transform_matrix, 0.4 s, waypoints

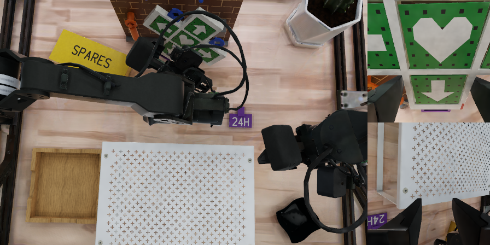R -104 -163 246, -26 57 -78, -7 79 61, 28. L 136 15 138, 86 -2 -51, -30 -83 -48, 61. Camera -116 -12 742, 14 0 -99, 3 -100 0
right matrix: -0.963 -0.071 -0.262 -0.104 -0.214 0.790 0.575 -0.163 0.166 0.609 -0.775 0.246; gripper: 0.028
left matrix: 0.410 -0.305 0.860 0.136 -0.564 -0.825 -0.024 0.015 0.717 -0.475 -0.510 0.138; gripper: 0.061

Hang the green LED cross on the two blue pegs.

right matrix: -0.963 -0.066 -0.260 -0.104 -0.210 0.790 0.575 -0.163 0.168 0.609 -0.775 0.247
left matrix: 0.399 -0.063 0.915 0.158 -0.105 -0.994 -0.023 0.016 0.911 -0.086 -0.404 0.156; gripper: 0.020
